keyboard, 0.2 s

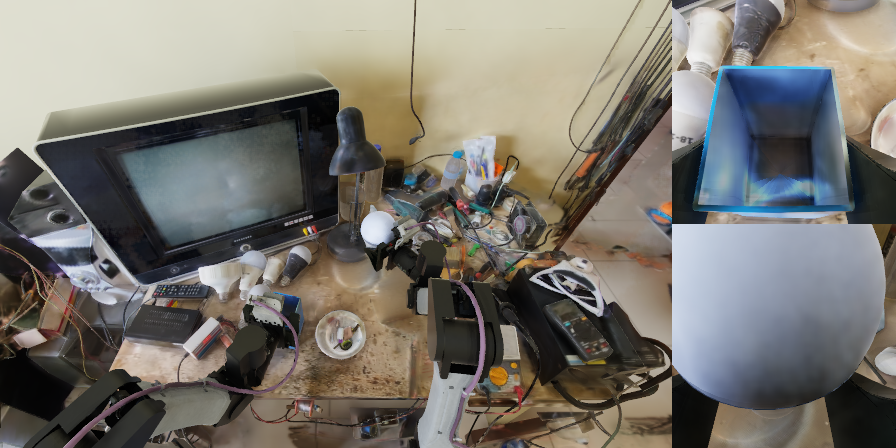R 107 684 583, -60 1 80, 80 1 60, 69. L -140 732 393, 21 21 95, 98 0 -22, 76. Camera 828, -1 72 69, 100 1 0

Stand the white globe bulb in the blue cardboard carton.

R> x40 L> f1 z10
